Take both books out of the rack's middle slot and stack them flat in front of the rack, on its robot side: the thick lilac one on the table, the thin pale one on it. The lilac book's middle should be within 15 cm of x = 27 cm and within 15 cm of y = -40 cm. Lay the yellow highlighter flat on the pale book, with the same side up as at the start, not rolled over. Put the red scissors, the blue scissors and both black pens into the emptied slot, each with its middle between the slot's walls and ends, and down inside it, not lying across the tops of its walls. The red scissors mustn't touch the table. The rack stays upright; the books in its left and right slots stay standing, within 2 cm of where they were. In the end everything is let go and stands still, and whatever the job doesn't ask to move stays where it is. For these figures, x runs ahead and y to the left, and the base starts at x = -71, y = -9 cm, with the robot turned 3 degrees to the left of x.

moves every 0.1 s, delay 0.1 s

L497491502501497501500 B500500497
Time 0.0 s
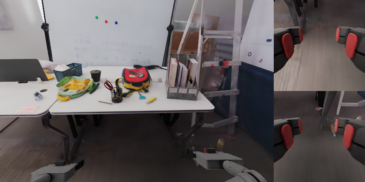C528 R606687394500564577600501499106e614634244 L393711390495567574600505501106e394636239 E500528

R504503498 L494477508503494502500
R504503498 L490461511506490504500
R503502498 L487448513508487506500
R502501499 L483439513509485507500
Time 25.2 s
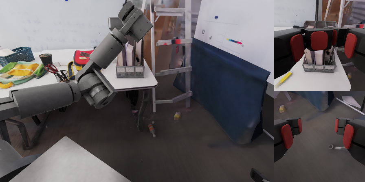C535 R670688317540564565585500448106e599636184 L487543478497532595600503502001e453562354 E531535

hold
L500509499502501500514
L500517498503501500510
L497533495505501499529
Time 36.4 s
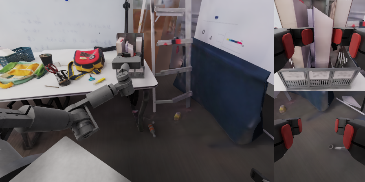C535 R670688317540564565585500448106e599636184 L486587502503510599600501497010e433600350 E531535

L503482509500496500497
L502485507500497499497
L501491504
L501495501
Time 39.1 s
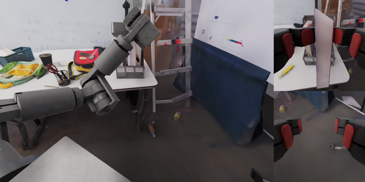C535 R670688317540564565585500447106e599636184 L491548466496533594600509501008e456569351 E531535

L497538475505513522497
L491552487505516526497
L491552491506517527497
L491552491507517527497
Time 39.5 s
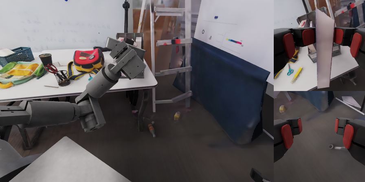C535 R670688317540564565585500448106e599636184 L490565456506527596590540483008e443590351 E531535

L492552491507516527497
L492551491507516527497
L498550491508512526497
L503547491509509525497
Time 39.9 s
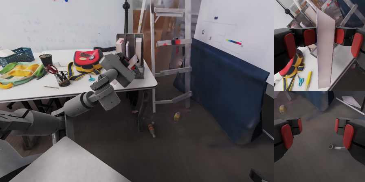C535 R667689322539565565586500448106e597635188 L484587456519522596564571471009e412607351 E531535

L508543493510505523497
R500503500 L512543493511502522497
R499503500 L510537495510501520497e502521479
L509533496509500517497e505522478
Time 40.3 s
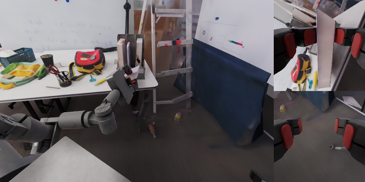C535 R668690322540564565586500448106e597635187 L488606453521514597535591479009e401614345 E531535

L507533497508500514497
L505532498507500514497
L502528499506500512497e502513483
L501525500506500511497e502515480
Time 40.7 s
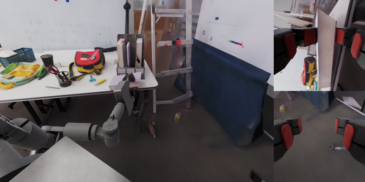C535 R668690322540564565586500448106e597635187 L491619452519506598515598491010e402620339 E531535

L501524500505500509497
L500520500504500507497
L499518500503500506497
L499516501503500505497e503508488
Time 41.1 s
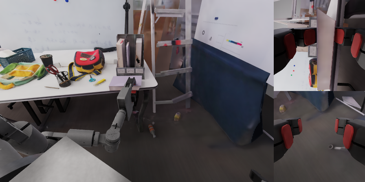C535 R668690322540564565586500448106e597635187 L492626452519500598502600499011e403624334 E531535

L499510500501500502527e503509486
L500504498500500500527
L498502496500499500540
L500500500500500500540
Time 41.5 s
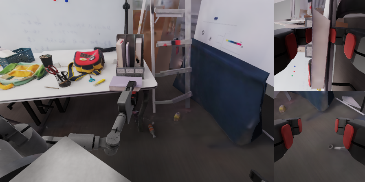C535 R668690322540564565586500448106e597635187 L492631451519500598500600500039e403626330 E531535

L500500500500500500528
L499501499
L499501500500500502506
L499501500500500501511
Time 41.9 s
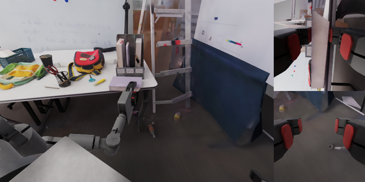C535 R668690322540564565586500448106e597635187 L492631450520500598501600500063e403626330 E531535

L499501500500499501506
hold
L499501500500500501505
L499501500500500501509
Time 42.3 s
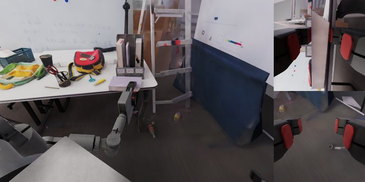C535 R668690322540564565586500448106e597635187 L492630450519500598501600500060e404626330 E531535

L499501500500500501510
hold
hold
L500500500500500501509
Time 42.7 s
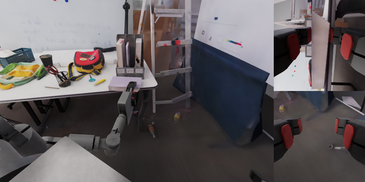C535 R668690322540564565586500448106e597635187 L492631450519500598500600500058e403626330 E531535

L500500500500500500511
hold
hold
hold
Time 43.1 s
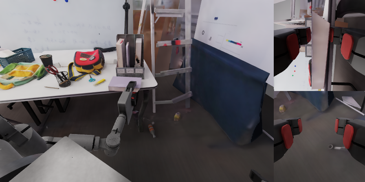C535 R668690322540564565586500448106e597635187 L492631450519500598500600500059e403626330 E531535

L500500500500500500512
L500499500500500500507
hold
L500500500500500500505
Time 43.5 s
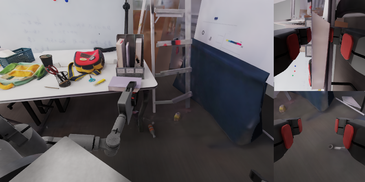C535 R668690322540564565586500448106e597635187 L492631450519500598500600500059e403626330 E531535

L500500500500500500512
L500499500500500500507
hold
hold
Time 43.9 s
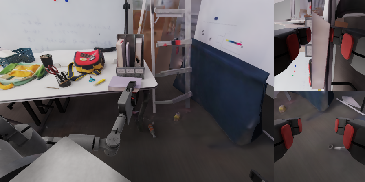C535 R668690322540564565586500448106e597635187 L492631450519500598500600500059e403626330 E531535

L500500500500500500512
L500500500500500500505
hold
hold
